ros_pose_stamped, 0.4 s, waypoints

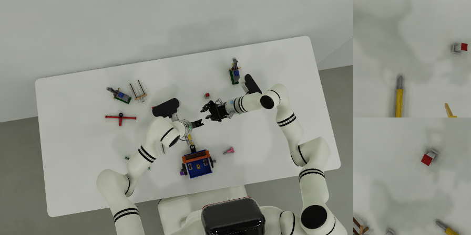R 409 -76 136, 13 55 -82, -83 -39 -40, 27. L 373 -23 150, 11 -35 -93, 8 -93 36, 10. Camera 222 81 1385, 16 -3 -99, -25 -97 -1
right_pose: {position: {x: 0.4093, y: -0.0762, z: 0.1361}, orientation: {x: -0.831, y: 0.470, z: 0.083, w: 0.286}}
right_gripper: {position: 0.0271}
left_pose: {position: {x: 0.3733, y: -0.0229, z: 0.1504}, orientation: {x: 0.981, y: 0.051, z: 0.048, w: 0.183}}
left_gripper: {position: 0.0096}

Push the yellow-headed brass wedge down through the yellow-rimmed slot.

right_pose: {position: {x: 0.3757, y: -0.0794, z: 0.1203}, orientation: {x: -0.913, y: 0.272, z: 0.039, w: 0.303}}
right_gripper: {position: 0.0279}
left_pose: {position: {x: 0.2773, y: -0.0043, z: 0.2021}, orientation: {x: 0.994, y: 0.013, z: -0.093, w: 0.047}}
left_gripper: {position: 0.0000}
